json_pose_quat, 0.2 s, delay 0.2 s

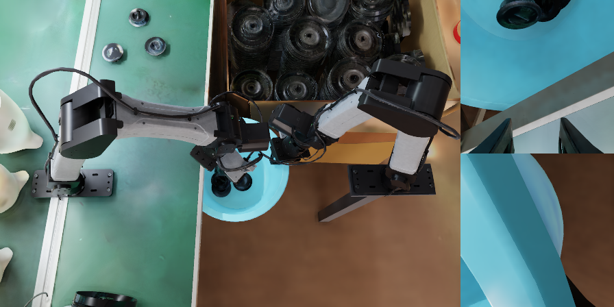R 80 -121 -84, -11 38 -92, 23 -89 -39, 17. L 74 57 26, 17 18 -97, -76 64 -2, 35. Camera -206 7 924, 29 0 -96, -1 -100 0
{"right": {"position": [0.080, -0.121, -0.084], "rotation": [0.198, -0.971, -0.126, 0.033], "gripper": 0.017}, "left": {"position": [0.074, 0.057, 0.026], "rotation": [0.117, -0.419, 0.899, 0.044], "gripper": 0.035}}

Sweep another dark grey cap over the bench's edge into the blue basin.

{"right": {"position": [0.081, -0.120, -0.084], "gripper": 0.000}, "left": {"position": [0.107, 0.074, 0.059], "rotation": [0.123, -0.421, 0.897, 0.054], "gripper": 0.034}}
